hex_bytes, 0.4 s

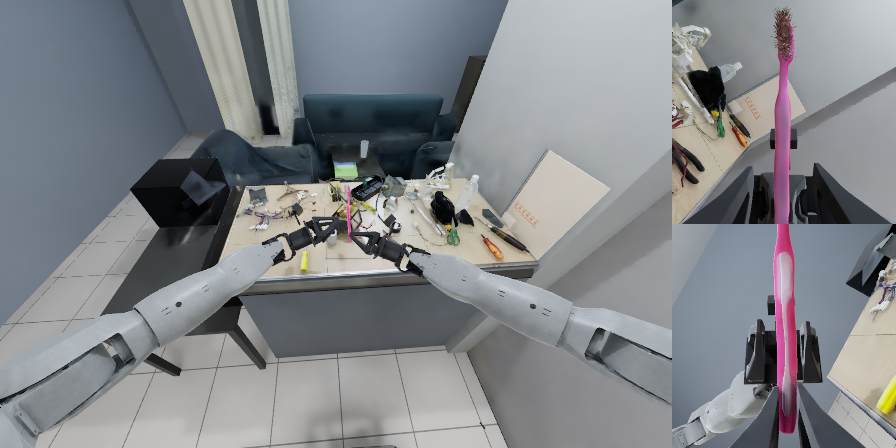R 53 513 472, -92 -20 33, -2 87 49, 12. L -3 490 507, 89 -20 40, 3 -87 -50, 39. Base. Head -3 45. Camera 704, 0 70 71, 100 0 0

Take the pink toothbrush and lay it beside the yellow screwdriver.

7FD801814814811800FFF8478258147D482D8148F0800800800800800
